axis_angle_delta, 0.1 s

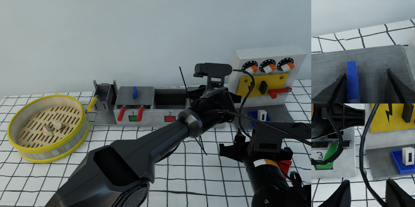R 338 -178 120, 93 -11 -34, -12 -99 1, 32. L 509 -127 98, 80 -14 -58, -18 -98 -2, 33. Camera 5 20 564, 71 3 -70, -1 -100 -5

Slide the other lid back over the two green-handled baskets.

right position: 0.0 0.0 0.0; rotation: -0.85 0.22 0.47 0.1; gripper: 3.2
left position: -0.1 -1.0 0.1; rotation: -0.50 -0.27 -0.82 2.1; gripper: 3.2
